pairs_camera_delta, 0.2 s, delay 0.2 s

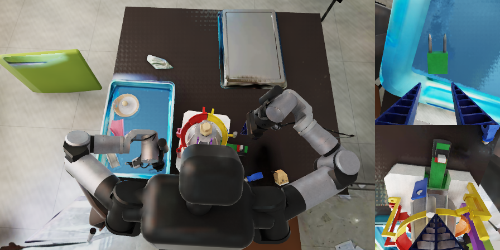R 242 35 1148, -25 36 90, 2 93 -37, 0. L -137 180 1280, -1 36 93, -32 -89 34, 47. Camera 1341, -1 -35 -94

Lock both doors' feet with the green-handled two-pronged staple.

R: position x=+2 y=-2 z=-7 rotation rx=+0.2 ry=-0.1 rz=-0.2 | L: position x=+0 y=+1 z=+4 rotation rx=+0.0 ry=-0.2 rz=-0.4 grip=+1
